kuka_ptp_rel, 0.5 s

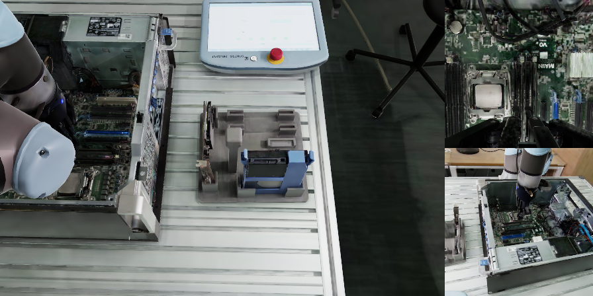R joints 62 -95 132 -127 -91 63, 392 -62 90, 0 0 -100, 100 -1 0, 8. Camera 60 -361 734, 46 2 -89, 2 -100 -1

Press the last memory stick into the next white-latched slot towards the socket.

PTP_REL {A1 -0.07, A2 -2.38, A3 -2.32, A4 4.81, A5 0.08, A6 -0.04}
GRIP(34.7)
